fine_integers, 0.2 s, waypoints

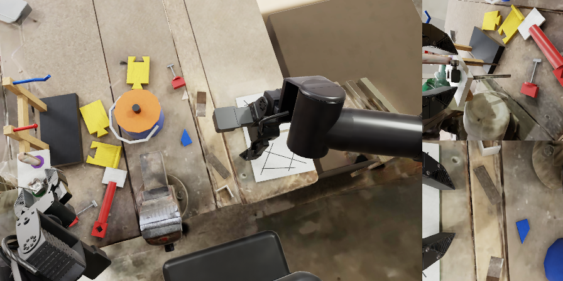R 404 -117 9, 2 27 -96, 100 -7 0, 71. L 388 337 165, 65 33 -68, -48 88 -2, 55. Camera 206 16 890, 24 -6 -97, -26 -97 0
40401,-11662,871,-21493,-20071,-2895,7140,38780,33651,16464,-5828,22546,2230,5450

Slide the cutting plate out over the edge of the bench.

40394,-13171,865,-21574,-20061,-2877,6968,38780,33650,16466,-5828,22530,2209,5498
